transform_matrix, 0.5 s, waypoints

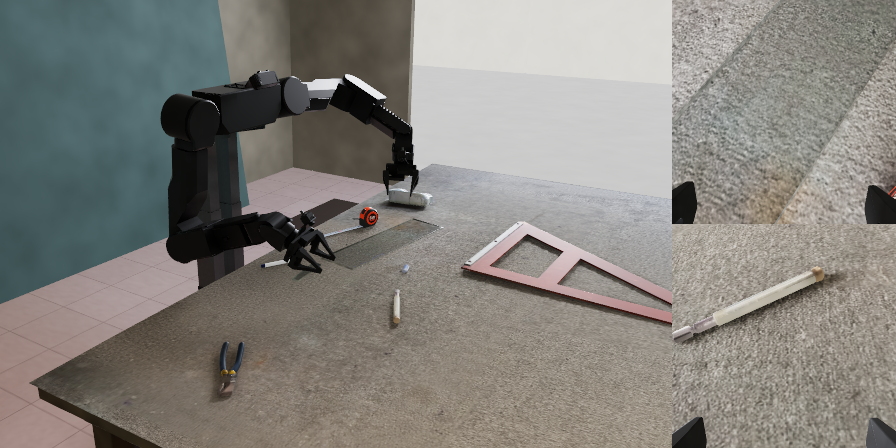R 417 -169 105, 88 12 -45, 6 -99 -14, 65. L 310 423 122, 30 -66 -69, -90 -43 2, 73. Camera 1326 -1475 791, -52 78 -34, 83 56 0
right matrix: 0.463 0.064 0.884 0.417 -0.099 -0.987 0.124 -0.169 0.881 -0.145 -0.451 0.105; gripper: 0.065
left matrix: 0.311 -0.903 0.296 0.310 -0.619 -0.429 -0.658 0.423 0.721 0.021 -0.692 0.122; gripper: 0.073

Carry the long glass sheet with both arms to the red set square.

right matrix: 0.518 0.083 0.851 0.400 -0.132 -0.976 0.175 -0.142 0.845 -0.203 -0.494 0.103; gripper: 0.052
left matrix: 0.558 -0.637 0.532 0.345 -0.402 -0.768 -0.499 0.452 0.727 0.065 -0.684 0.100; gripper: 0.084
